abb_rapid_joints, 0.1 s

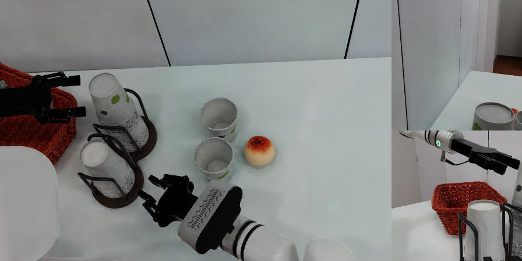R joints -7 104 -138 -81 -37 -26 48, 270 7 110, 49 82 -31, 86 -51 0, 24. L joints -23 -93 93 47 62 76 -77, 406 137 198, 31 -88 -35, -94 -33 0, 62. Camera 5 -195 806, 47 16 -87, 7 -99 -15
T_ROB_R: MoveAbsJ [-6.8,103.7,-137.9,-81.1,-37.2,-26.0,47.6], vmax, fine, tool0;
T_ROB_R: g_MoveTo 24.5;
T_ROB_L: MoveAbsJ [-23.2,-92.9,93.4,46.7,61.7,76.0,-77.4], vmax, fine, tool0;
T_ROB_L: g_MoveTo 61.7;

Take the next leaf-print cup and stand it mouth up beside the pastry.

T_ROB_R: MoveAbsJ [-7.6,110.8,-137.1,-75.2,-37.9,-29.0,42.6], vmax, fine, tool0;
T_ROB_R: g_MoveTo 25.1;
T_ROB_L: MoveAbsJ [-24.9,-95.1,94.3,47.5,62.7,73.1,-78.4], vmax, fine, tool0;
T_ROB_L: g_MoveTo 62.0;
